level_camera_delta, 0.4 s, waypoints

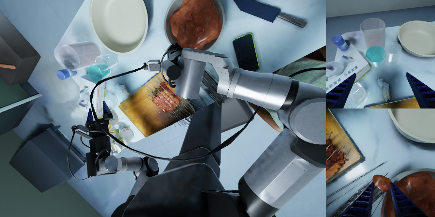R -184 660 -125, -50 86 -7, -11 2 99, 35. L -522 548 -355, -44 56 70, 85 2 52, 103. Camera 787, -28 84 -47, 95 32 0

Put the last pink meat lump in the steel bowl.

R539515547501508496465
